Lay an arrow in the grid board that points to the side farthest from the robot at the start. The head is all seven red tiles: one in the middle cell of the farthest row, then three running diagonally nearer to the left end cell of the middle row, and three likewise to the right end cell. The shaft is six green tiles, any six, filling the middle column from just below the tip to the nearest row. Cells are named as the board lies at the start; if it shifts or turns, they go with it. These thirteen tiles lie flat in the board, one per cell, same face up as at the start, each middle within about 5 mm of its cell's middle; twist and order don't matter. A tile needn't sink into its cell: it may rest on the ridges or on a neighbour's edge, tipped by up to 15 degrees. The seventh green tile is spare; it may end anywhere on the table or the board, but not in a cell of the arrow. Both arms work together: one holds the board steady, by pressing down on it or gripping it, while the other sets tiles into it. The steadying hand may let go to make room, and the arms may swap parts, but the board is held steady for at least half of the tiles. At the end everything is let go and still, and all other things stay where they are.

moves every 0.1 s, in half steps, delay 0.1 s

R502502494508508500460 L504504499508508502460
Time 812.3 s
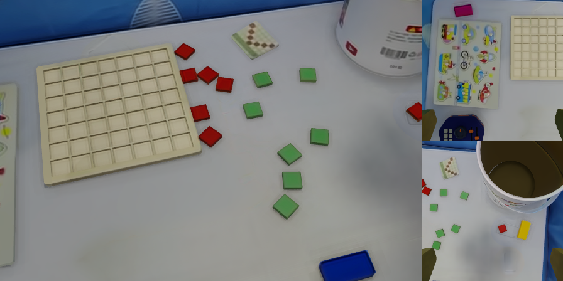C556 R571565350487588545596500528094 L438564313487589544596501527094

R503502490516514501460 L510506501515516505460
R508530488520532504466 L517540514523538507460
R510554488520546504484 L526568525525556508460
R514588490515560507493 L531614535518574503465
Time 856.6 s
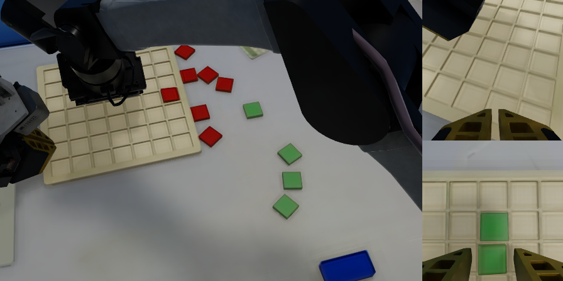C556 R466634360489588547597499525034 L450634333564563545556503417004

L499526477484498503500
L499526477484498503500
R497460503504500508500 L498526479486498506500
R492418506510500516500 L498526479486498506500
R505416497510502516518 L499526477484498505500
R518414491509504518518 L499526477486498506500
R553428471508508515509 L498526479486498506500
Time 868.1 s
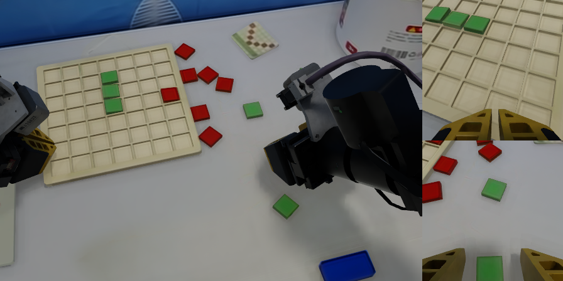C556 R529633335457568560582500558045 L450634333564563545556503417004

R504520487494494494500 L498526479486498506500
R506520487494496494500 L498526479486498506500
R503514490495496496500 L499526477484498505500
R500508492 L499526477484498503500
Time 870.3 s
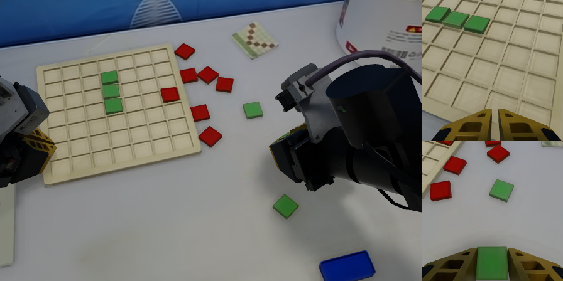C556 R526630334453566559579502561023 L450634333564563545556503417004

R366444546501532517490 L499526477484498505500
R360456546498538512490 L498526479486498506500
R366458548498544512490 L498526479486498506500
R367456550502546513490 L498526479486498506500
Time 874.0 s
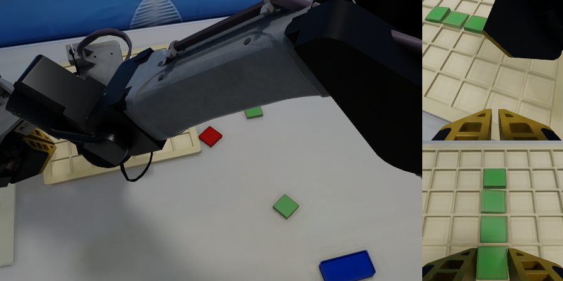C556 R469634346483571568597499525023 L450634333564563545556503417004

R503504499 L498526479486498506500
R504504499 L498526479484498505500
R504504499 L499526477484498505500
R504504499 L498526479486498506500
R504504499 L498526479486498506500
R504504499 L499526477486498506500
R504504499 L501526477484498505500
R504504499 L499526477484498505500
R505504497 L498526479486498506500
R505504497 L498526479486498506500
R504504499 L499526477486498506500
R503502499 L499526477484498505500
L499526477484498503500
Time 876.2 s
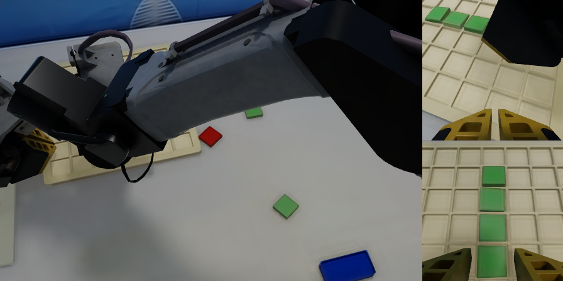C556 R470635346483572568597499525034 L450634333564563545556503417004

R510414509505500518511 L498526479486498506500
R534412513502500520511 L498526479486498506500
R584434518493500515505 L498526479486498506500
R628460527487500508500 L499526477486498506500
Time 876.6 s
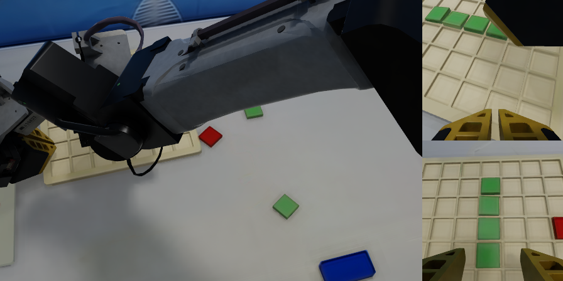C556 R471629345480570568597503525045 L450634333564563545556503417004

R653474533484500503500 L499526477486498506500
R652476531484496503500 L499526477484498505500
R636484522483492501500 L501526477484500503500
R627496517482490498500 L498526479486498506500
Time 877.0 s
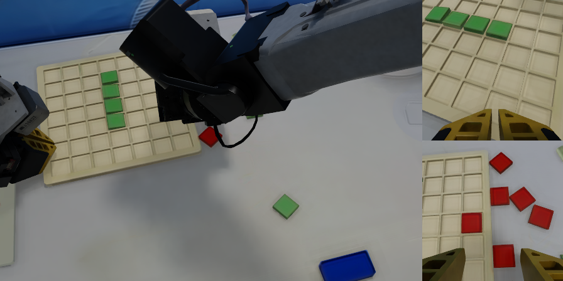C556 R500626351484577562598505520045 L450634333564563545556503417004

R595524505479490493500 L498526479486498506500
R571550495476488488500 L498526479484498505500
R535546490482488490500 L499526477486498506500
R516536490487490494500 L498526479486498506500
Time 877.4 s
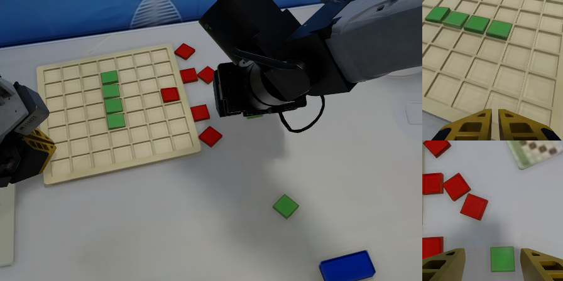C556 R516631353487584553598502520045 L450634333564563545556503417004

R507530492491494495500 L499526477486498506500
R508526494493496496500 L499526477484498505500
R508524496493498496500 L501526477484498505500
R508524496493498496500 L498526479486498506500
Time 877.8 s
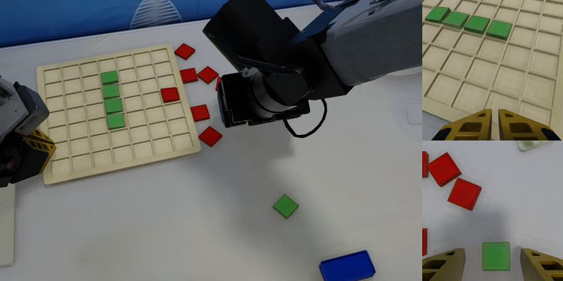C556 R518635351489586549597500523045 L450634333564563545556503417004

R507516498495498496500 L498526479486498506500
R504508499 L498526479486498506500
R504504501 L499526477484498505500
R504504501 L499526477484498505500
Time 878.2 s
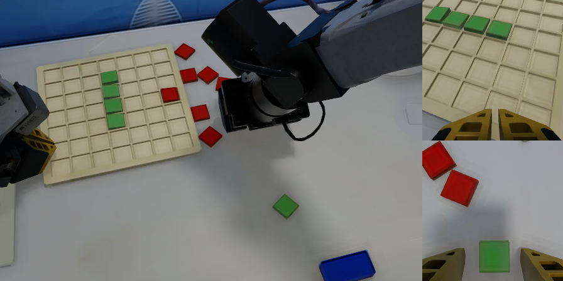C556 R518637351490587548597499523045 L450634333564563545556503417004

R504504501 L498526479486500506500
R504504501 L498526479486500506500
R504504501 L498526479486498506500
R504504501 L498526479486498506500
R504504501498498499460 L498526479484498505500
R504504501498498499460 L499526477486498506500
R504504501498498499479 L498526479486498506500
R504504501498498499479 L498526479486500506500
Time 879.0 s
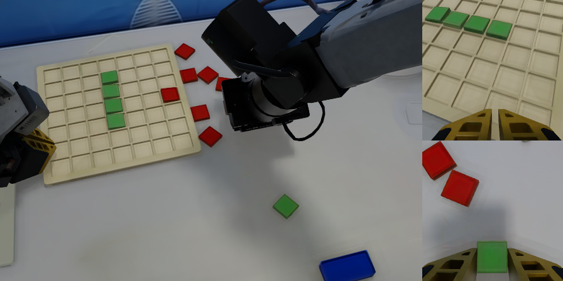C556 R518637351490587548597499523023 L450634333564563545556503417004

R504504501498498499479 L499526477484500505500
R491454510509500511490 L498526479486498506500
R477404520520502523490 L498526479486498506500
R447392517521502527490 L498526479484498505500
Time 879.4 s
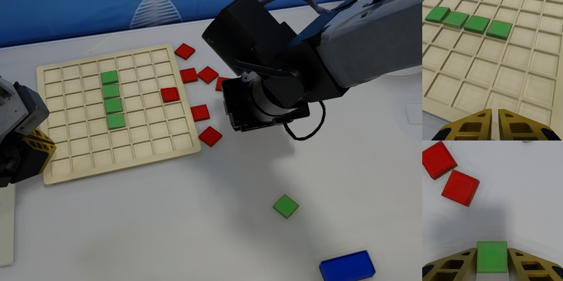C556 R518636351489587548597499524023 L450634333564563545556503417004

R419396512519502527490 L498526479486498506500
R377430491510502520490 L498526479486498506500
R348454471504502514490 L498526479486500506500
R336474461500504508490 L499526477484498505500
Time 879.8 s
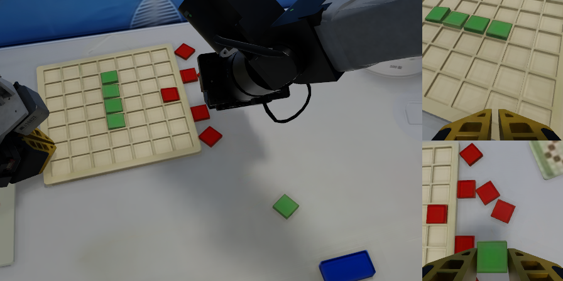C556 R505625351481583553596506526023 L450634333564563545556503417004

R339480460500506506490 L498526479486498506500
R351474468501508509490 L498526479486498506500
R360472473503510511490 L498526479486498506500
R395476482505510510490 L499526477486498506500
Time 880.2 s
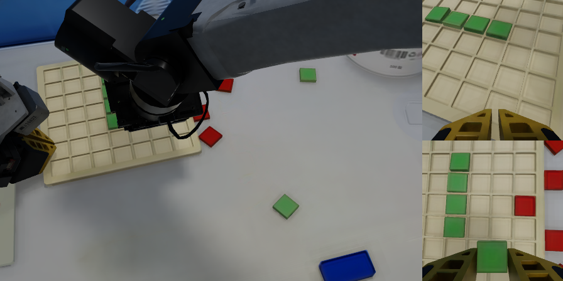C556 R480625343481586548596505528023 L450634333564563545556503417004

R422480488505510510490 L499526477484498505500
R471514491503508499490 L499526477484498505500
R500544492501506490490 L498526479486498506500
R509538492501504490490 L498526479486498506500
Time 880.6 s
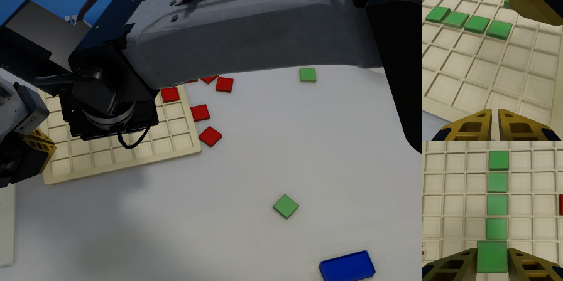C556 R470626340482586548596506527023 L450634333564563545556503417004

R504520493502504494490 L498526479486498506500
R502504494 L499526477484498505500
R497498495 L499526477484498505500
R497498495 L498526479486498506500
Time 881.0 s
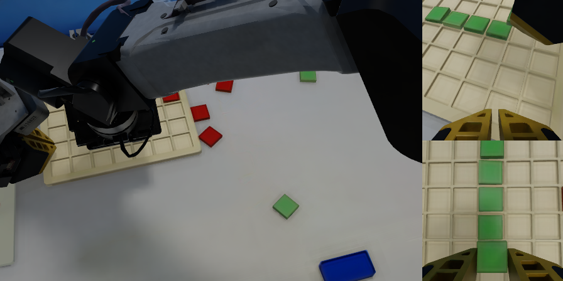C556 R472631340486587547597502525023 L450634333564563545556503417004

R497498495 L498526479486498506500
R497498495 L498526479486498506500
L499526477486498506500
L499526477484498505500
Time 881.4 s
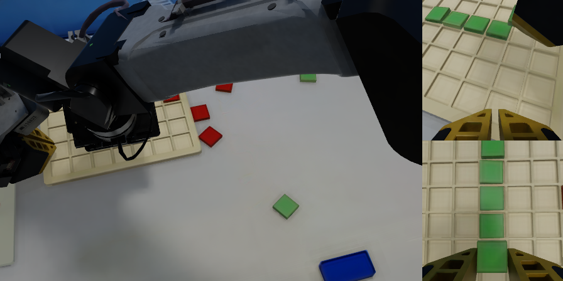C556 R471631340486587548597502525023 L450634333564563545556503417004

L501526477484498505500
L498526479486498506500
R501514496499498497504 L498526479486498506500
R500528492498498493500 L498526479486498506500
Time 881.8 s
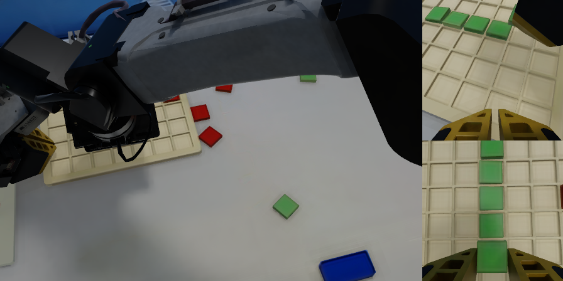C556 R472631339487586549597502524023 L450634333564563545556503417004

R503530490498498493500 L499526477484498505500
R502526492497498495500 L499526477484498505500
R501510498 L498526479486498506500
L498526479486500506500
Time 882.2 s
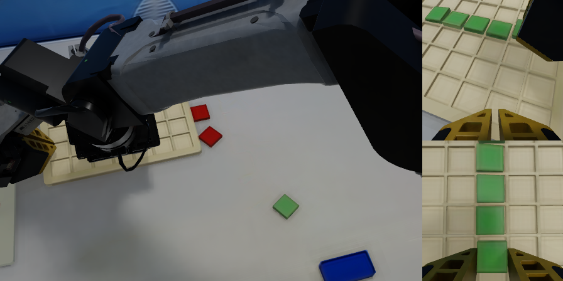C556 R472635338489587548597498525023 L450634333564563545556503417004

L498526479486500506500
L498526479486498506500
L498526479486498506500
L498526479484498505500
L499526477484498505500
L498526479486498506500
R500502500500500500514 L498526479486498506500
R500502500500500500511 L498526479486500506500
R500500500500500500506 L499526477486498506500
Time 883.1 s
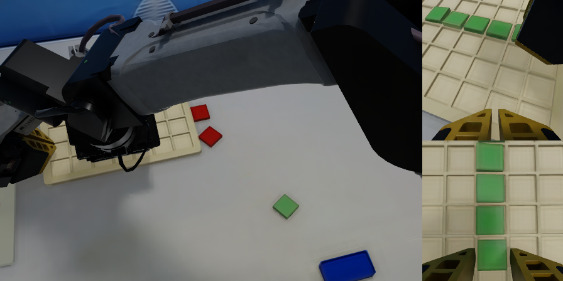C556 R472635338489587548597498525031 L450634333564563545556503417004

L498526479486498506500
L498526479484498505500
L499526477484498505500
R495462503501500509500 L498526479486498506500
R488422505505500518500 L498526479486498506500
R498418499507496519511 L498526479486498506500
R508414494508492521511 L499526477486500506500
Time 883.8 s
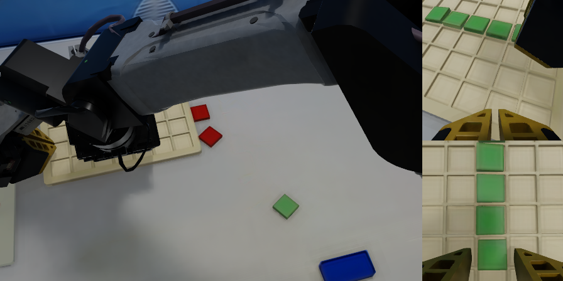C556 R472635338489587548597498525034 L450634333564563545556503417004

R540430479509484519505 L499526477484500505500
R567450467507476513500 L498526479486498506500
R591462457506468508500 L498526479486498506500
R594464454506464508500 L498526479484498505500
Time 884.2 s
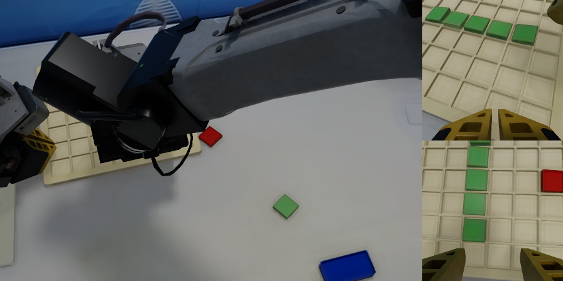C556 R480629334478584550595506532044 L450634333564563545556503417004

R602466450508460507500 L498526479486498506500
R606470449508460507500 L498526479486500506500
R610474449510458507500 L498526479486498506500
R610478449510456509500 L498526479486498506500
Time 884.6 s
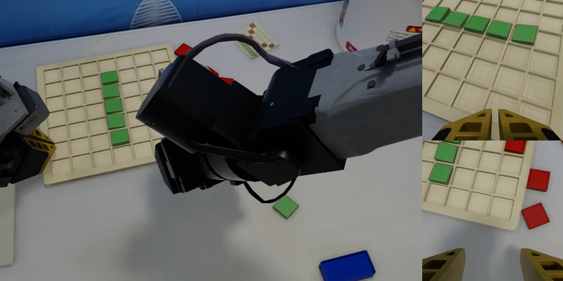C556 R500628325467582547587507549044 L450634333564563545556503417004

R603488451509458505500 L498526479484498505500
R597498451508458502500 L499526477484498505500
R571512459505466497500 L498526479486498506500
R554522469500472492500 L498526479486498506500
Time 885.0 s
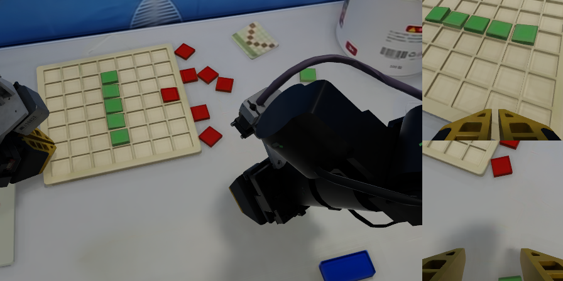C556 R519628317458580543576506564044 L450634333564563545556503417004

R530532478496480486500 L498526479486498506500
R522538484491488482500 L499526477486498506500
R512530489492492487500 L499526477484498505500
R509522492493496489500 L501526477484500505500
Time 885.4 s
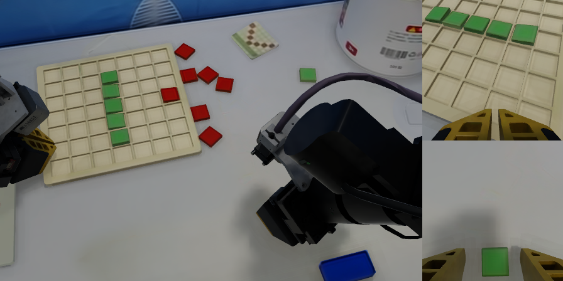C556 R525634313462584537571501571044 L450634333564563545556503417004

R506514495494498494500 L498526479486500506500
R506514495494498494500 L498526479486498506500
R503508497 L498526479486498506500
R503504497 L498526479484498505500
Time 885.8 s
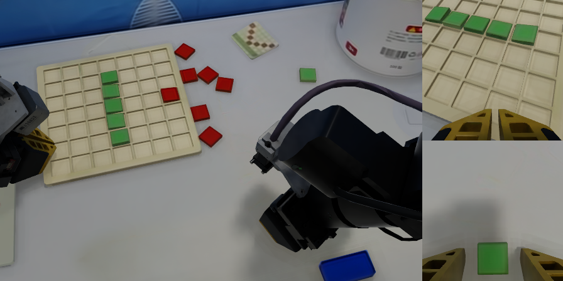C556 R526637313465587536570499571044 L450634333564563545556503417004

R503504497 L498526479486498506500
R503504497 L498526479486498506500
R503504497 L498526479486498506500
R503504497 L499526477484498505500
R503504497 L499526477484498505500
R503504497 L498526479486498506500
R503504497496498499460 L498526479486500506500
R503504497496498499460 L499526477486500506500
R507504498497500497479 L498526479486498506500
R507506498497500497479 L498526479486498506500
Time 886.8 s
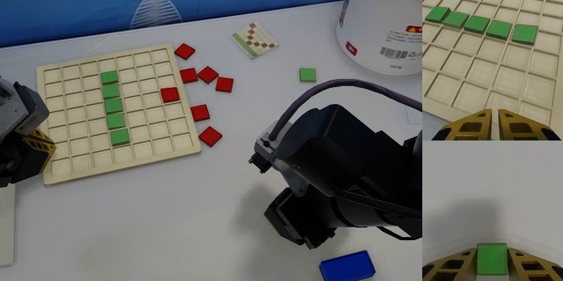C556 R526637313464587535570500572023 L450634333564563545556503417004

R505506497497500497479 L498526479484498505500
R485456508507500517490 L498526479486498506500
R463406518518502537490 L498526479486498506500
R432390531518508541490 L498526479486498506500
R406392540513514540490 L499526477484498505500
R376422549501528523490 L499526477484498505500
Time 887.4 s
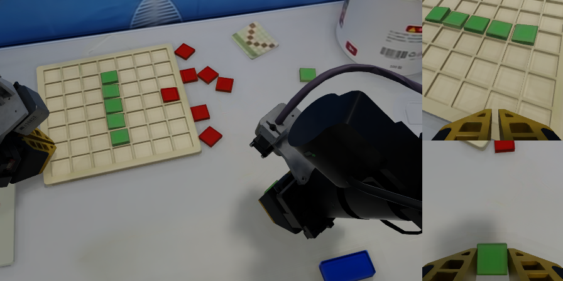C556 R523630314456581539570503571023 L450634333564563545556503417004

R359448550494540513490 L498526479486498506500
R347464553491548508490 L498526479486498506500
R350466558493554508490 L498526479486498506500
R354462559496554511490 L499526477484498505500
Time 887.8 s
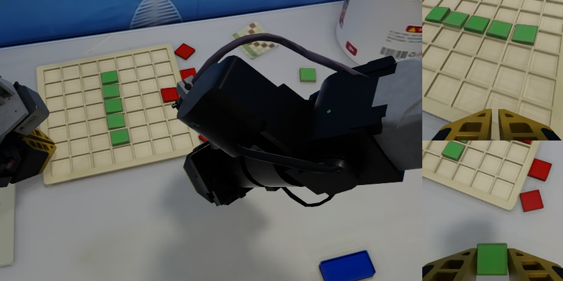C556 R499625322463583543581506558023 L450634333564563545556503417004

R358460558498554514490 L499526477484500505500
R375460551500548515490 L498526479486498506500
R388460544502544515490 L498526479486498506500
R416462533502534513490 L498526479484498505500
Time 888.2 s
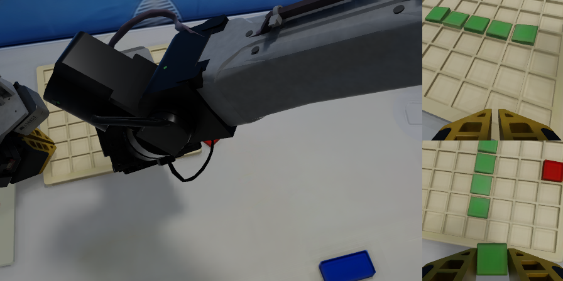C556 R479625330476585547593505537023 L450634333564563545556503417004

R434466523504526514490 L498526479486498506500
R477506507502516501490 L498526479486500506500
R508546496499510489490 L498526479486498506500
R513542492499506489490 L498526479486498506500
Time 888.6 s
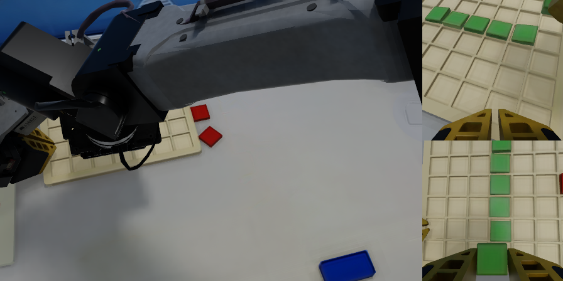C556 R472626334482586548596506526023 L450634333564563545556503417004

R508520494502504494490 L498526479484498505500
R499498496 L499526477484498505500
R497490497 L498526479486498506500
R497490497 L498526479486498506500
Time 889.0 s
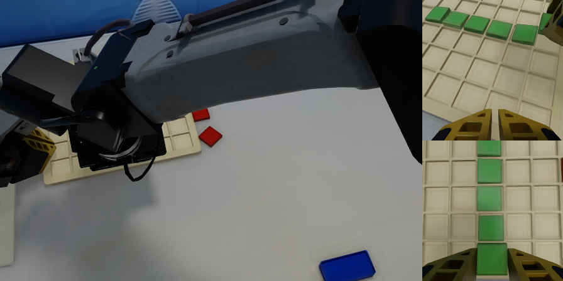C556 R474632333486587547597502525023 L450634333564563545556503417004

R497490497 L498526479486498506500
R497490497 L499526477484498505500
R498492499 L499526477484498505500
R500492500 L498526479486498506500
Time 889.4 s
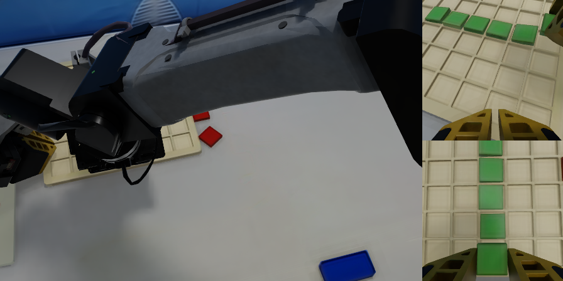C556 R473631333486587548597502525023 L450634333564563545556503417004

R499492502 L498526479486498506500
R497494501 L498526479486500506500
R497492501 L499526477486498506500
R498494499 L498526479486498506500
R497494501 L498526479484498505500
R497494501 L499526477484498505500
R497494501 L498526479486498506500
R497494501 L498526479486500506500
R497494501 L498526479486498506500
R498494499 L498526479486498506500
R498494499 L498526479484498505500
R498494499 L499526477484498505500
R498494499 L498526479486498506500
R498494499 L498526479486500506500
R498494499 L498526479486498506500
R498494499 L498526479486498506500
R497506497500498500504 L499526477484498505500
R494516494499498497500 L499526477484498505500
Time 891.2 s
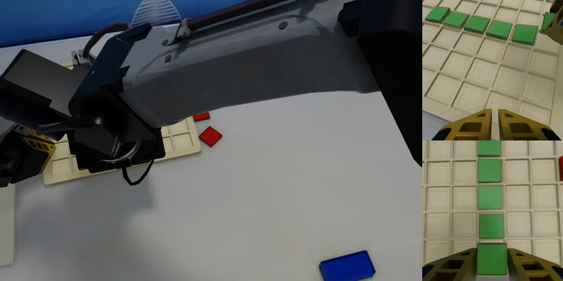C556 R474631333487586549597501524023 L450634333564563545556503417004

R495522494 L498526479486498506500
R497524495497498495500 L498526479486498506500
R499524497 L498526479486498506500
R499524497 L499526477484498505500
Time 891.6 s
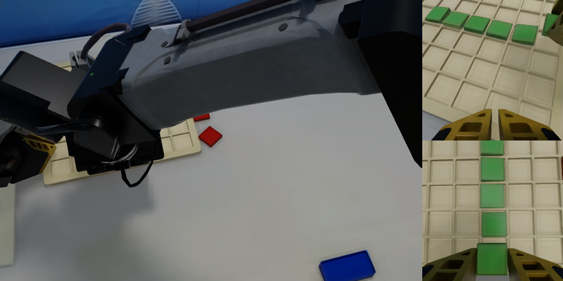C556 R473631332486586549597501525023 L450634333564563545556503417004

R499524497 L499526477484498505500
R501524498 L498526479486498506500
R499524497 L498526479486498506500
R499522497 L498526479486498506500
R498514499 L499526477486498506500
R498504499 L499526477484498505500
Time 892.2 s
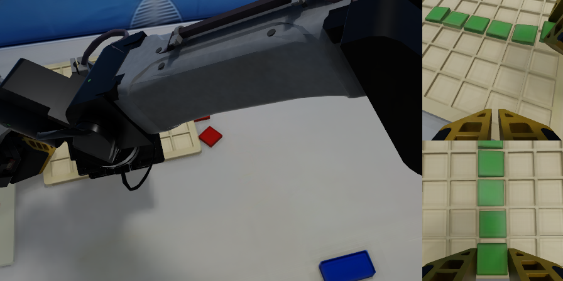C556 R473634332488587548597499525023 L450634333564563545556503417004

L499526477484498505500
L498526479486498506500
L498526479486498506500
L498526479486498506500
R500500500500500500514 L499526477486498506500
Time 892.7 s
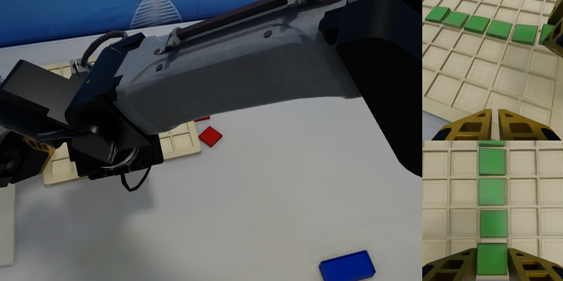C556 R473634332488587548597500525023 L450634333564563545556503417004

R500500500500500500511 L499526477484498505500
R500500500500500500506 L499526477484498505500
L498526479486498506500
L498526479486500506500
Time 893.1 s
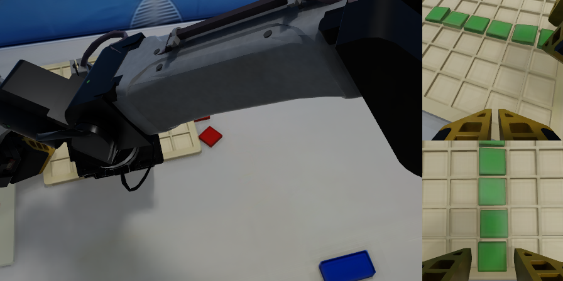C556 R473634332488587547597500525034 L450634333564563545556503417004

L498526479486498506500
R493462502503500509500 L498526479486498506500
R488422505507500519500 L498526479484498505500
R497416516510488520505 L499526477486498506500
R506414529512478521505 L498526479486498506500
R547440550515454511500 L498526479486498506500
R585476571517434499500 L499526477484498505500
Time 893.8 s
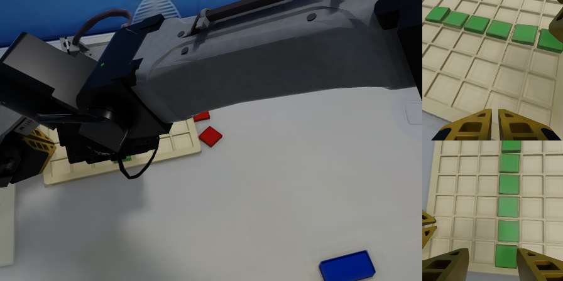C556 R470624334474582550594510532038 L450634333564563545556503417004

R614496586521416488500 L499526477484500505500
R613498581522404484500 L498526479486500506500
R609512568519392481500 L498526479486498506500
R604526558516384482500 L498526479486498506500
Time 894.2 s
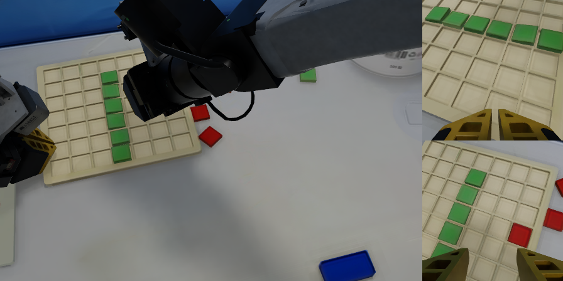C556 R484623349460578548582506557038 L450634333564563545556503417004

R586518554516386488500 L498526479484498505500
R566500550516388497500 L498526479486498506500
R539508529511408499500 L498526479486498506500
R517514518507426504500 L498526479486498506500
